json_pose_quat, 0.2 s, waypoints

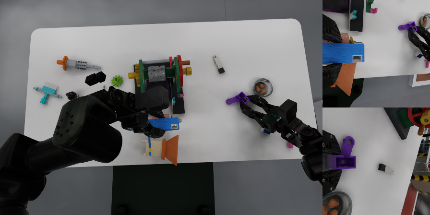R 446 -338 17, 63 49 -60, 61 -79 0, 26. L 346 -5 181, -14 -52 -84, -98 -4 19, 38. Camera 284 -8 867, 17 1 -99, -3 -100 -1
{"right": {"position": [0.446, -0.338, 0.017], "rotation": [0.147, -0.846, -0.289, -0.423], "gripper": 0.026}, "left": {"position": [0.346, -0.005, 0.181], "rotation": [0.247, 0.711, -0.646, 0.128], "gripper": 0.038}}

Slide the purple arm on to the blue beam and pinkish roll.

{"right": {"position": [0.446, -0.338, 0.047], "rotation": [0.151, -0.845, -0.292, -0.423], "gripper": 0.013}, "left": {"position": [0.345, -0.005, 0.181], "rotation": [0.247, 0.711, -0.646, 0.129], "gripper": 0.025}}
